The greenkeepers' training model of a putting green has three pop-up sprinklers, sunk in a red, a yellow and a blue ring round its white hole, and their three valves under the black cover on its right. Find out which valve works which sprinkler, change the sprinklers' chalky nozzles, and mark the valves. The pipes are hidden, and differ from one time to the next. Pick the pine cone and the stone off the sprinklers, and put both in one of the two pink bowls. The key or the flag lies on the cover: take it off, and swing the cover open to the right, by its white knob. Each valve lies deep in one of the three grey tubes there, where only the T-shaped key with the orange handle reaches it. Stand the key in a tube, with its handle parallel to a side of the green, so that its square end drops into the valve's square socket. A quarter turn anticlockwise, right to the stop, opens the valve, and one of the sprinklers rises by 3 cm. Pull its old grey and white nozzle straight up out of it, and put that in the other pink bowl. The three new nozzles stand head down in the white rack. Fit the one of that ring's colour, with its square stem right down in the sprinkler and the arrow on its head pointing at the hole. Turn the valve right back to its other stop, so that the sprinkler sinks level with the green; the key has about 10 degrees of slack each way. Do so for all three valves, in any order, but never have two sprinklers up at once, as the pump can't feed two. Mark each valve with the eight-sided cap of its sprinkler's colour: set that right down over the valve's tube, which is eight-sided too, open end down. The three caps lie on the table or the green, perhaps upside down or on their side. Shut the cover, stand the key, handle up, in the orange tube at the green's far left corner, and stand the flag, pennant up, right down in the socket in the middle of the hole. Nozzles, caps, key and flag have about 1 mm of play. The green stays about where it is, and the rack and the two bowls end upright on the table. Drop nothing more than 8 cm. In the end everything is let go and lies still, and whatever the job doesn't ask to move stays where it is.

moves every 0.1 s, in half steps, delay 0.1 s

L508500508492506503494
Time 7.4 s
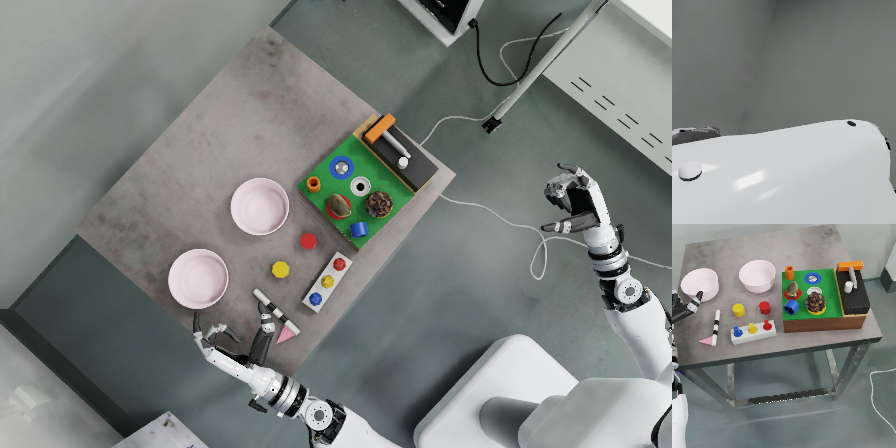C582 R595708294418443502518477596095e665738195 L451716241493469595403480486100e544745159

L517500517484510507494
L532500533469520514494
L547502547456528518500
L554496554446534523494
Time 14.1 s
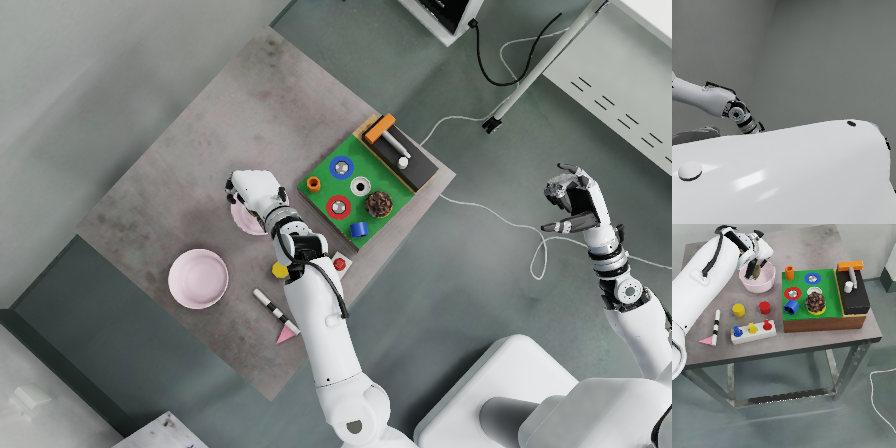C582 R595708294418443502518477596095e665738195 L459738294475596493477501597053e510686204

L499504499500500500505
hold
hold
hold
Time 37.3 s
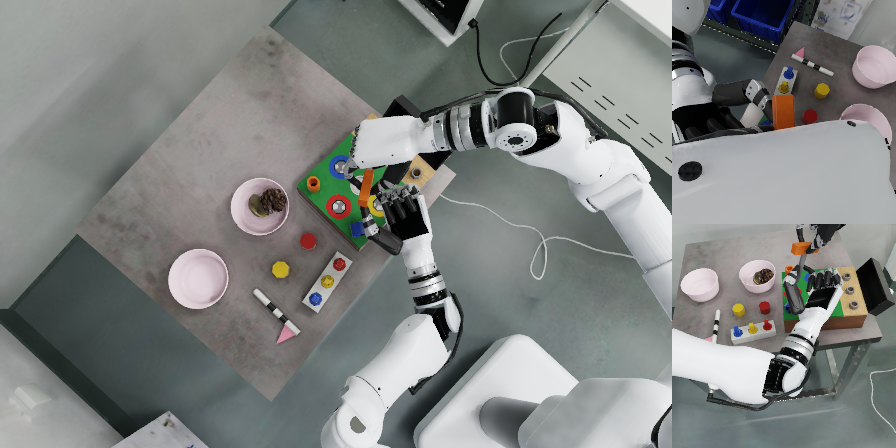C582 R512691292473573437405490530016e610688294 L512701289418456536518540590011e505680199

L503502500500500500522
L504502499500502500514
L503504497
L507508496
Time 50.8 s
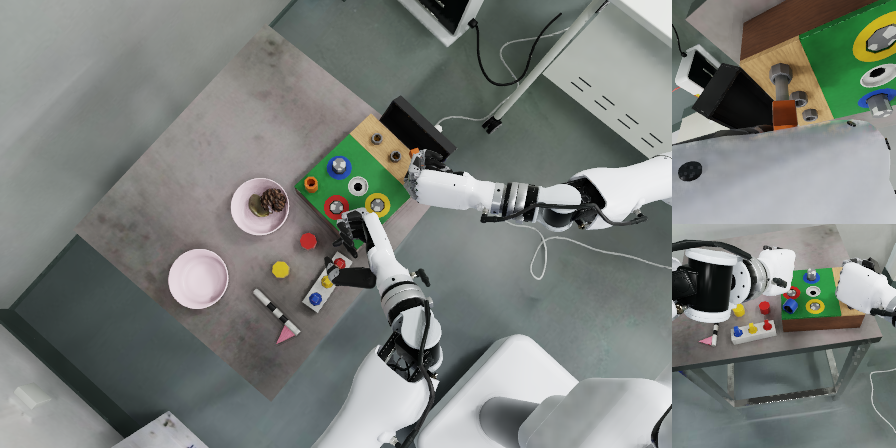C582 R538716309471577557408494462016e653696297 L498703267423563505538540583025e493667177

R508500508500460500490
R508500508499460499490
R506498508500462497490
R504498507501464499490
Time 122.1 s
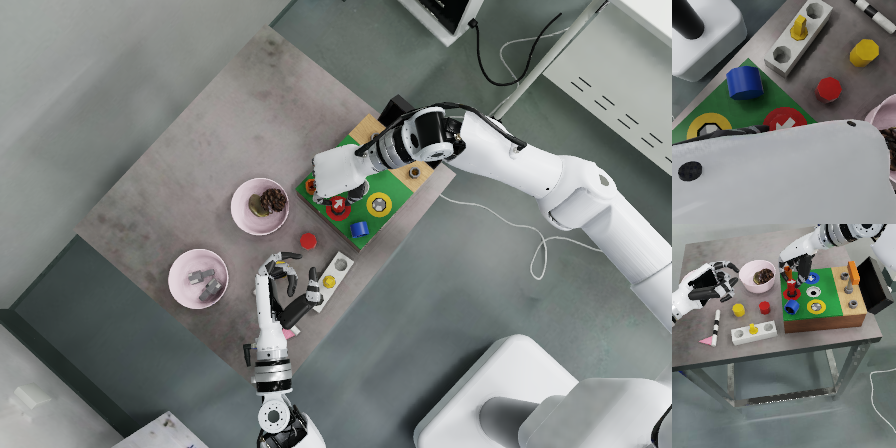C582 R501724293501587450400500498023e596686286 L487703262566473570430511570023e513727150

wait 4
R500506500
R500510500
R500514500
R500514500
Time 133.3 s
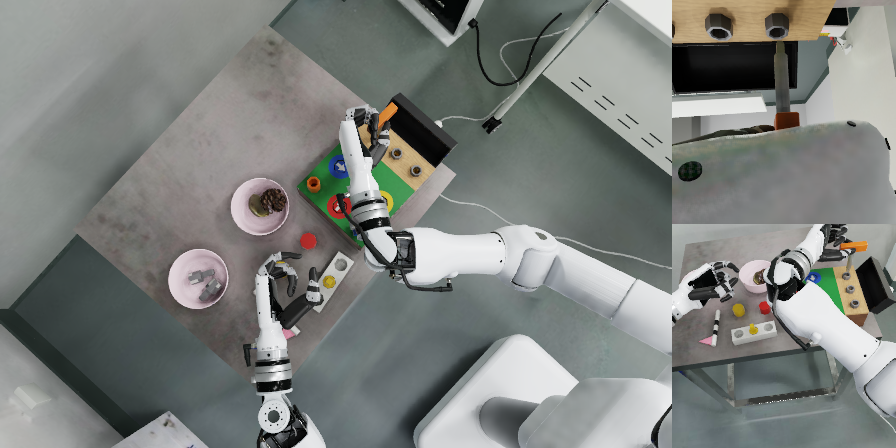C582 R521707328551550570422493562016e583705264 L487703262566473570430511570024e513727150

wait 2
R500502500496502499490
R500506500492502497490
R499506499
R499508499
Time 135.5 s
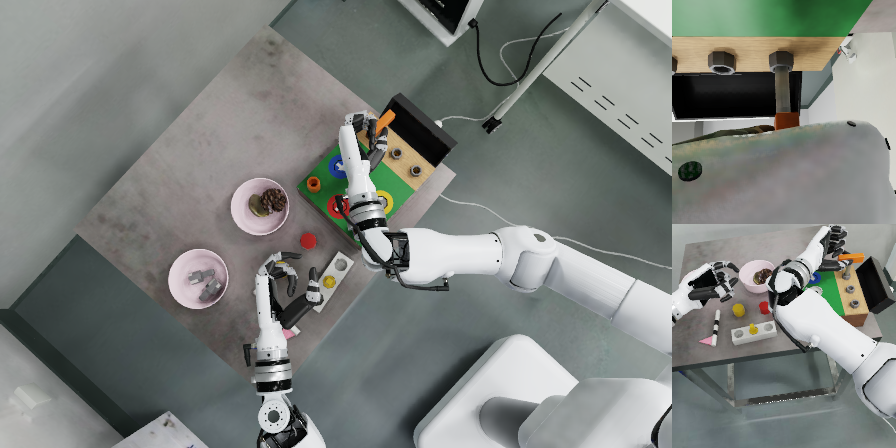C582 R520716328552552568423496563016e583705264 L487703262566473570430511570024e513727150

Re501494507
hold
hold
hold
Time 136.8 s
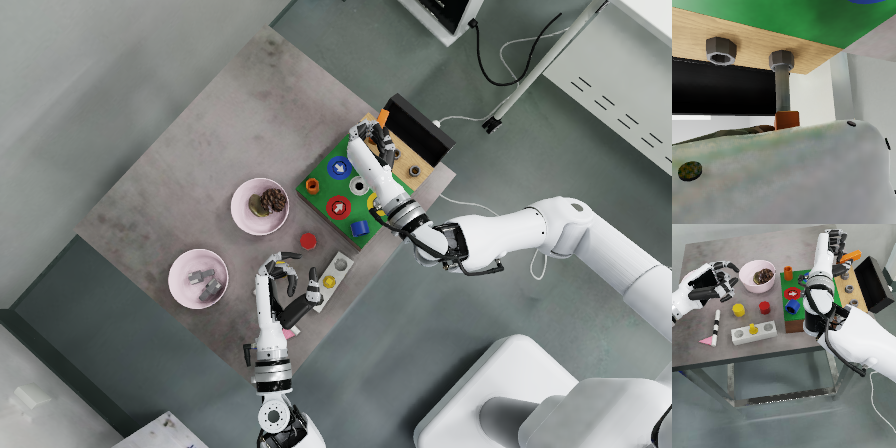C582 R520715327520552583404495526016e605713280 L487703262566473570430511570024e513727150

R511504509501458499490
R513504507501458499490
R514504509501458499490
R511504509501458499490
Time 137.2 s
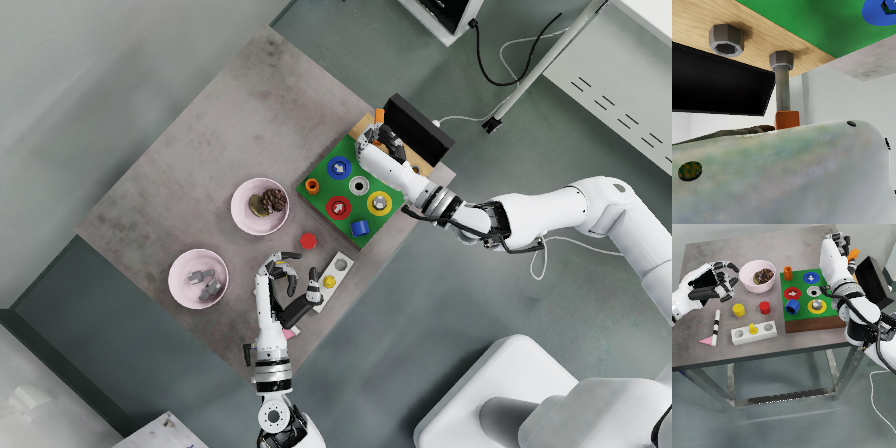C582 R520715327492552585400494494016e623712289 L487703262566473570430511570024e513727150

R511502509501458499490
R511502509501458499490
R511502509501460499490
R510502510500460497490
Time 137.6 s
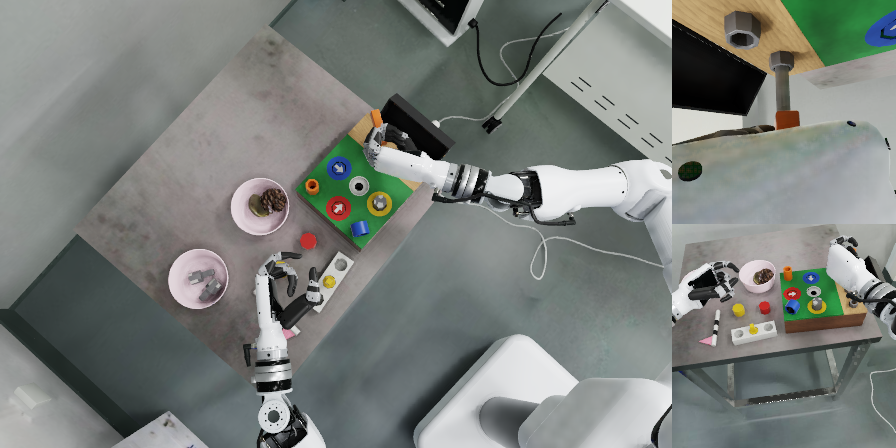C582 R520715327465551578408494462016e638707294 L487703262566473570430511570024e513727150

R510502510500460497490
R510502510501460499490
R507502510501460499490
R504500510501462499490
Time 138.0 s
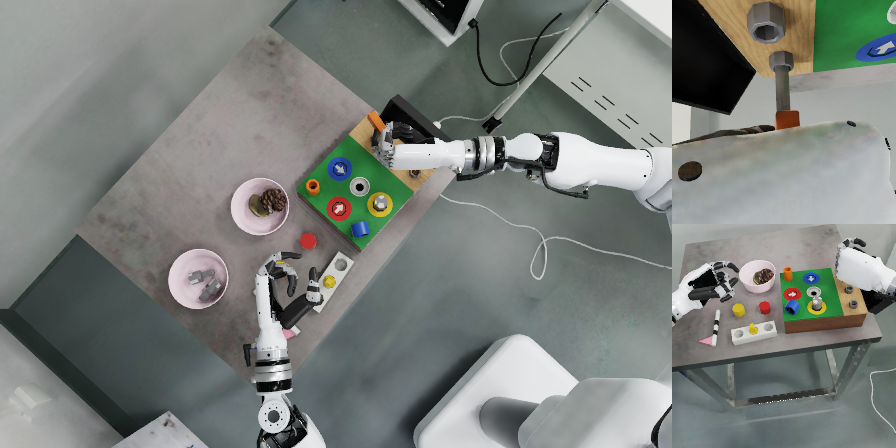C582 R521715327442551563424494435016e645701297 L487703262566473570430511570024e513727150

R504500510501464499490
R501500510501472499490
R499500507501478499490
R499500507503486500490
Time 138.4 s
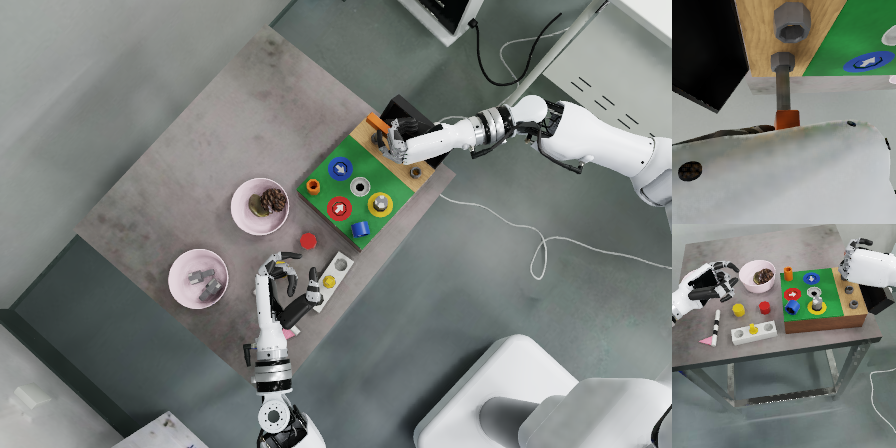C582 R521715327428552546443494418016e642698298 L487703262566473570430511570024e513727150

R499500507501492501490
R499502504
R499502504
R499502504
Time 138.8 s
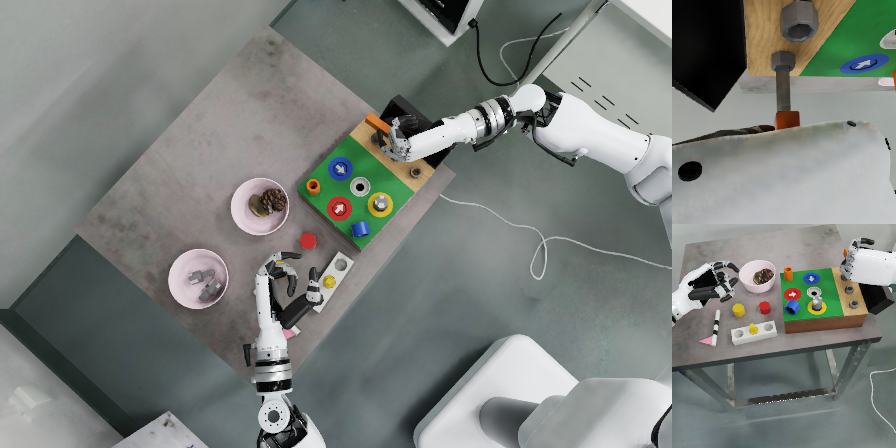C582 R521715327425551542448494415016e640698298 L487703262566473570430511570024e513727150

R500502503
hold
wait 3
R500500503501500499521
R501498501501500499521
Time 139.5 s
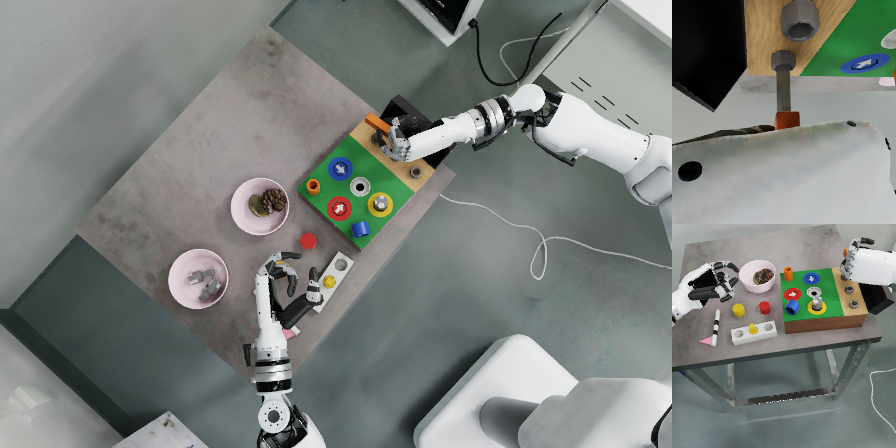C582 R521715327425551542448494415016e640698298 L487703262566473570430511570024e513727150

R501498501500500500514
R501496499500498500505
R504490496 L507504507499504510500
R507484493 L514508514496508518500
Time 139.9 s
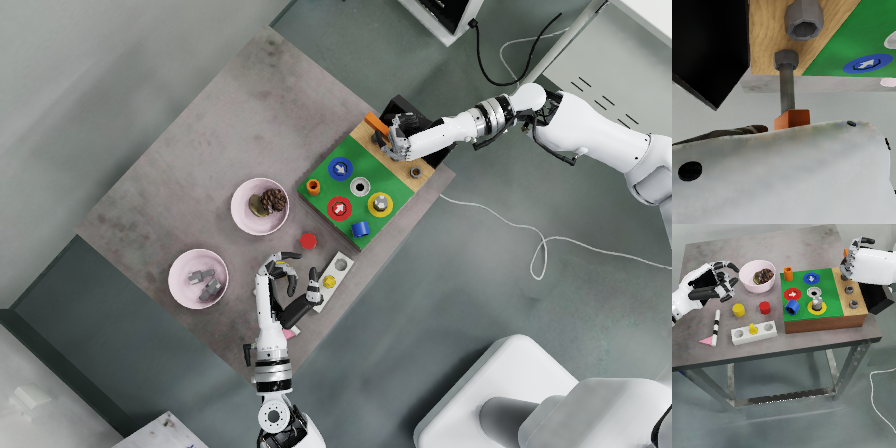C582 R522715328425551543448495415028e640697298 L487704262567474570430510571024e512726150

R517470489494504500500 L530514530489514534507
R525456486492506500500 L541518541486520548507
R542462486479516499500 L551516551483526559509
R554468489466528500500 L555520558480528565508
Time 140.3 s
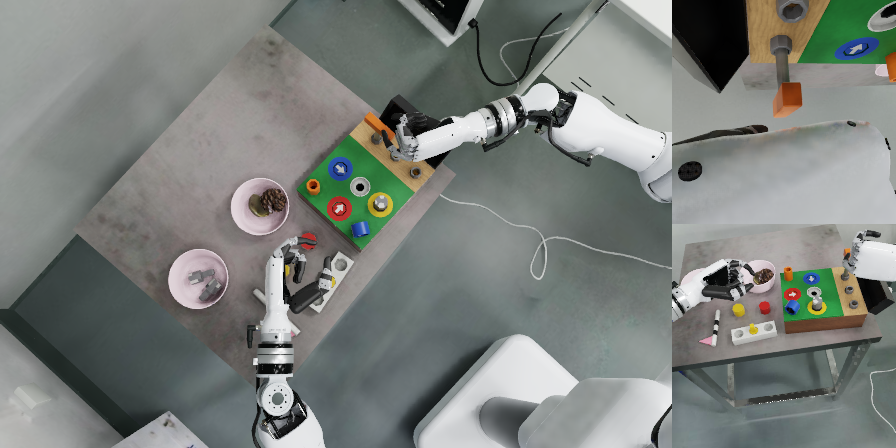C582 R525708326427553543444490418028e646695298 L494708269578501562438498578028e507720155

R565484489453538499500 L558516561482530566509
R569496490443544497500 L558516561482530566507
R571502486441544497500 L561516561482530566508
R571500486441546497500 L562516562481530569507
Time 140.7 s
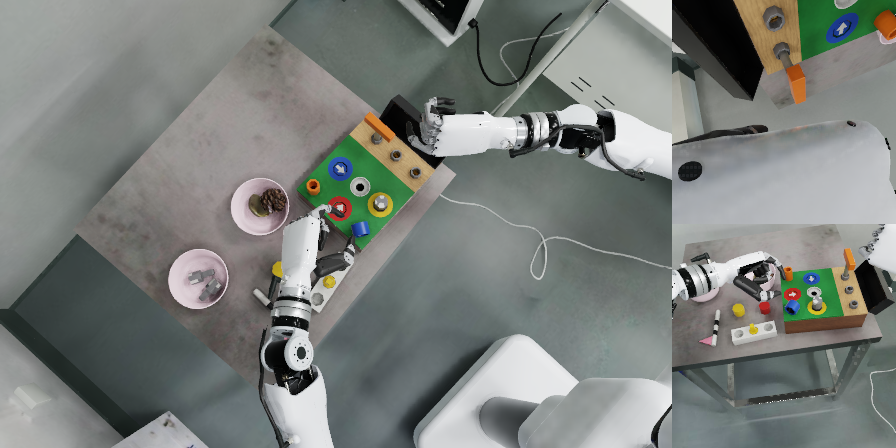C582 R537701325439568540424463447028e660694296 L505714281577549542460485590036e500709168

R569498487441546497500 L559514557483528562505
R565492486441546497500 L555510552486526554500
R559490489446542500500 L538506538490518538500
R552486487452538500500 L530502527493512524500
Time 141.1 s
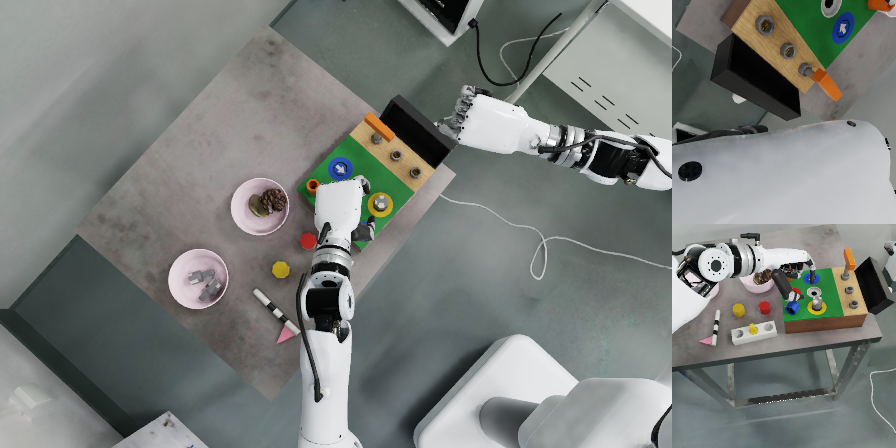C582 R551699324451584525413450498028e669692294 L515718291554581522484485597039e500698183

R537492492466528500500e500502500 L514502511496506513500
R520488492480516503500e496506501 L507500504
R506504489487506501500
R499502493
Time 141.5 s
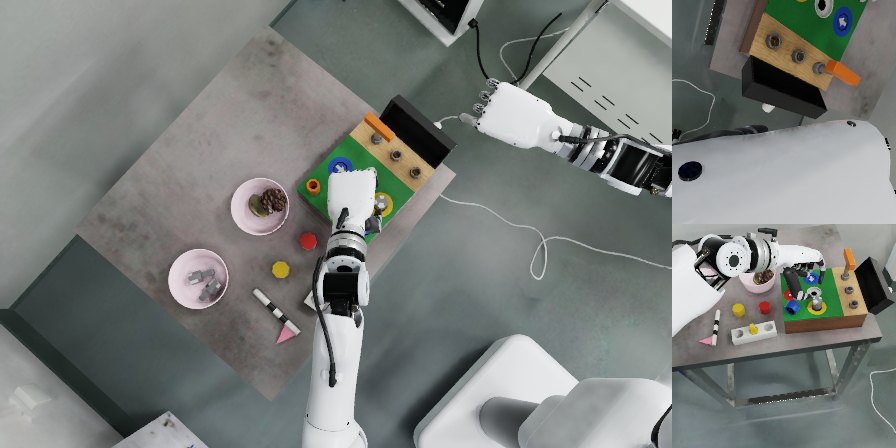C582 R558697323455588515416452525028e670692293 L518718294548586518489486598039e501694187

R499500496
hold
hold
R497498497
R497498497
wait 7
L504512499
L507524499
L513542499
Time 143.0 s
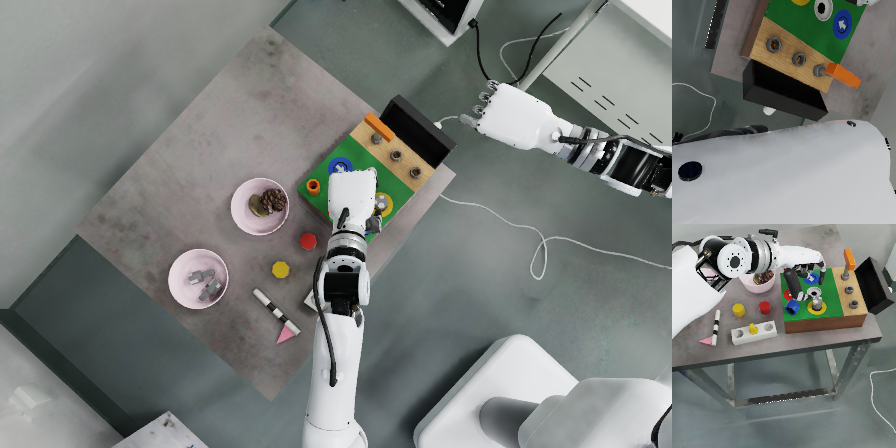C582 R558697322454588514416452525028e670692293 L518720294548586518489486598039e501695187

L516552501
L514544500
L510528499
L504512499501500499460
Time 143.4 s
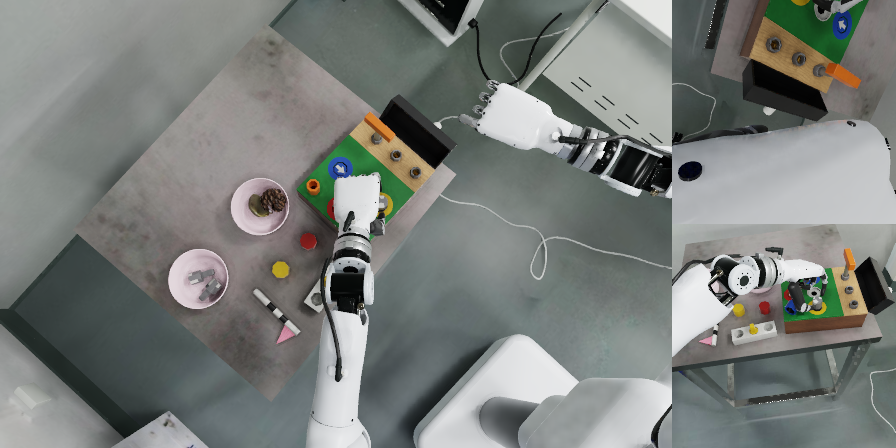C582 R558697322454588514416452525028e670692293 L521728294548586517489486598039e502699186

L503506500501500499460
L500504500500500500480
L500504500500500500480
L500502500500500500480
hold
L500498500
L500492500
L500476500501500499490
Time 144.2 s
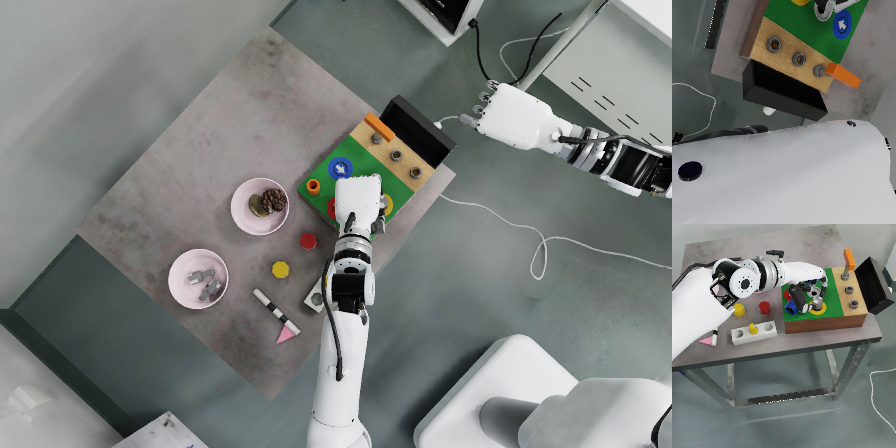C582 R558697322454588514416452525028e670692293 L521729294548586517490486598023e502700186

L500460500
L500450500
L500450500
L492464497
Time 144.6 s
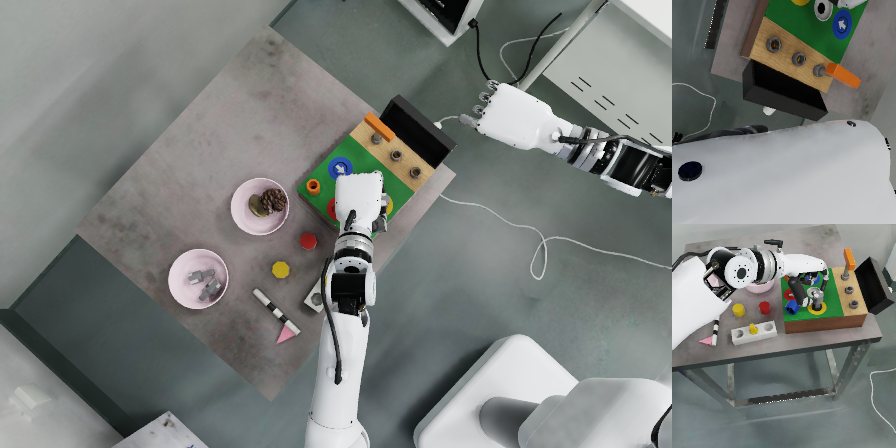C582 R558697322454588514416452525028e670692293 L521722294549586517490486598023e501697187

L484478496501496501490
L459494484497490506490
L438500474494486508490
L408502462490480513490
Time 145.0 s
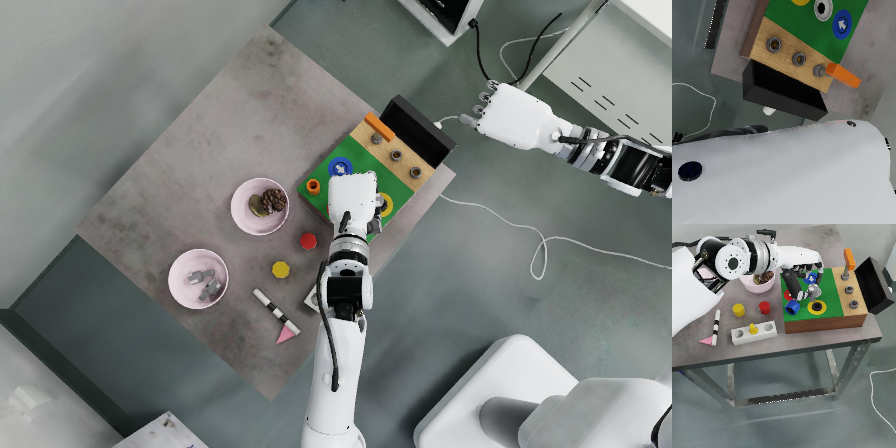C582 R558697322454588514416452525028e670692293 L516718291546587518486487598023e500694185

L391504453487478516490
L380504450487476516490
L377504450487474516490
L378504449487474516490
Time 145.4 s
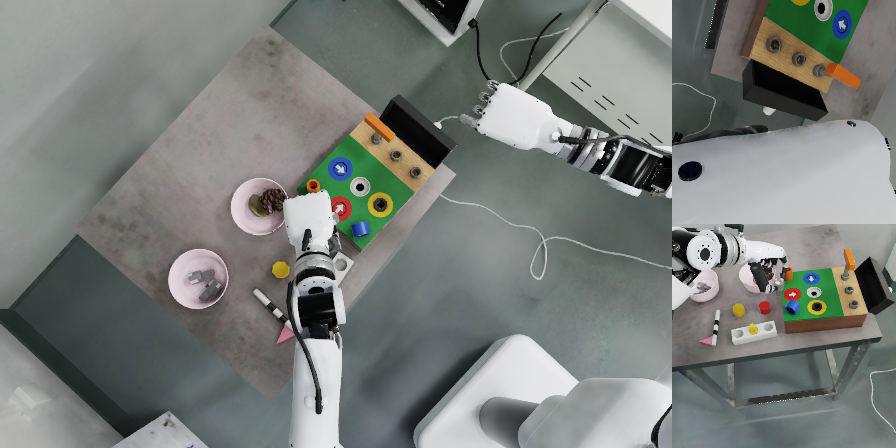C582 R558697322454588514416452525028e670692293 L494720282533593516472493596023e496689179

L380504450486474514490
L381506449486474514490
L383504450487476516490e496488490
L381504449487476516490e496490496
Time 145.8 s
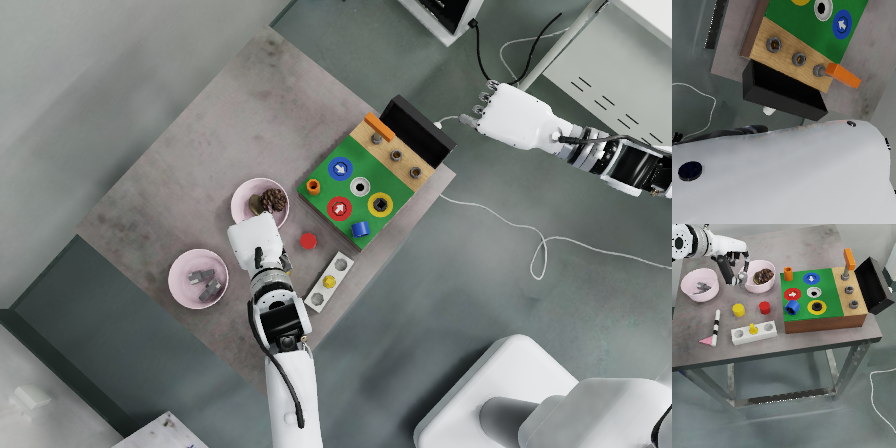C582 R558697322454588514416452525028e670692293 L469721272520597511456499590023e493685175

L384504452489474514490
L386506450487474516490
L387506452487476516490
L405508462489482511490
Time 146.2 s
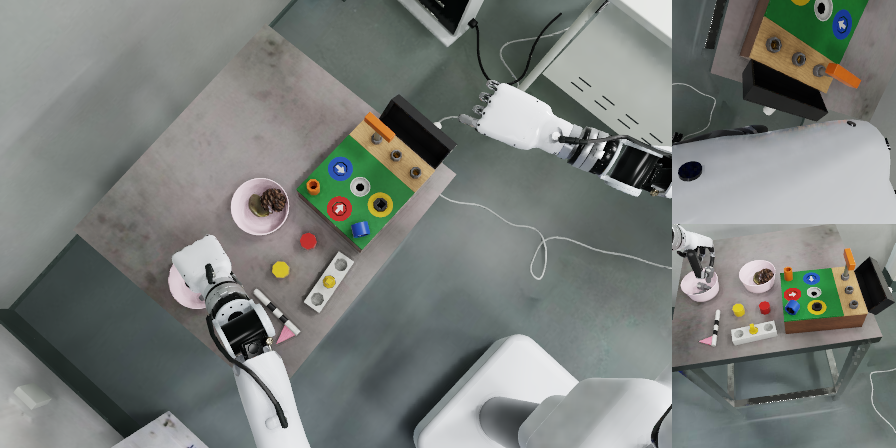C582 R558697322454588514416452525028e670692293 L444723261507600504440501580023e493682176

L425508470492484508490
L455508483496490507490
L477508494
L492506500
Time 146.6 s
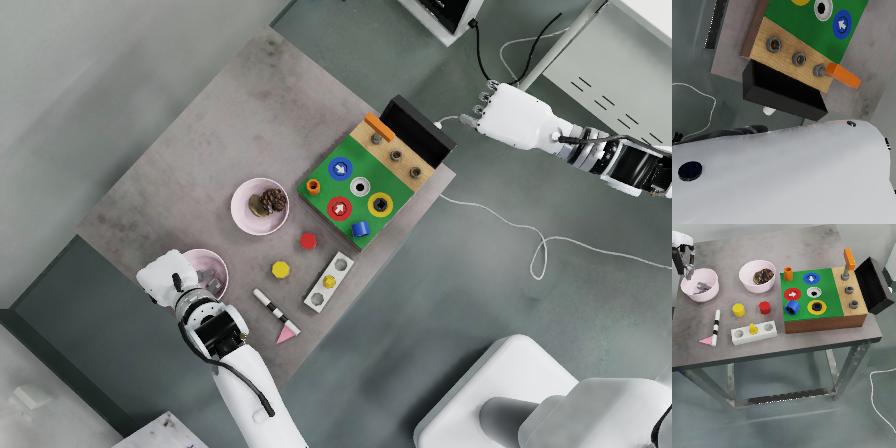C582 R558697322454588514416452525028e670692293 L431725255501600499433502574023e494680179

hold
hold
hold
L500514500
L500530500
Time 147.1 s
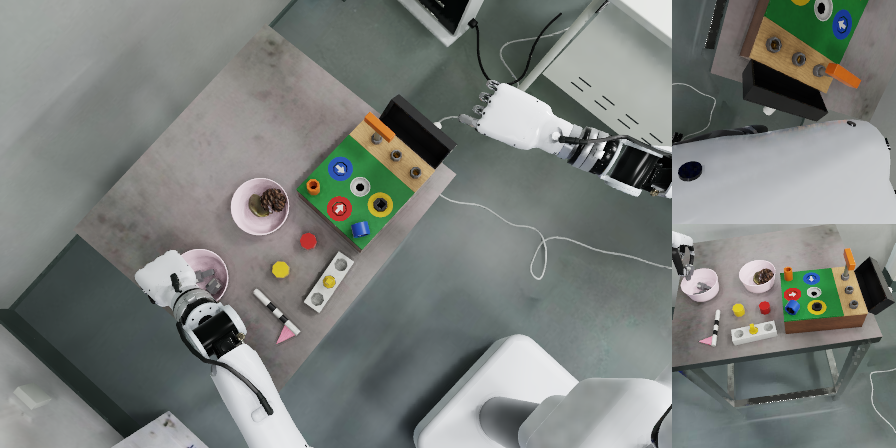C582 R558697322454588514416452525028e670692293 L430725255501600499433501574023e494681180

L501556499
L501572499
L501560496
L503540497
